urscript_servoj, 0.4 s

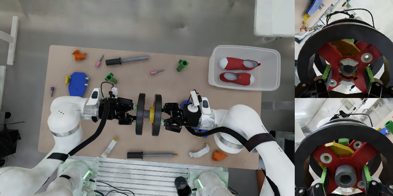R joints 23 -3 -7 -144 104 101 -96, 412 -28 210, 1 100 0, 71 0 -70, 58. L joints 18 -5 -34 -143 -102 99 7, 411 34 211, 0 -100 1, 70 0 71, 58. Camera 448 11 819, 5 0 -100, 8 -100 0
servoj([0.4091, -0.0458, -0.1157, -2.5070, 1.8173, 1.7667, -1.6794]) # right
rq_move(77) # right
servoj([0.3089, -0.0909, -0.5893, -2.4947, -1.7886, 1.7255, 0.1282]) # left
rq_move(78) # left

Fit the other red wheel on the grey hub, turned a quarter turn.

servoj([0.4087, -0.0458, -0.1156, -2.5070, 1.8170, 1.7653, -1.6794]) # right
rq_move(199) # right
servoj([0.2953, -0.0714, -0.6057, -2.4783, -1.8064, 1.7519, 0.1343]) # left
rq_move(200) # left
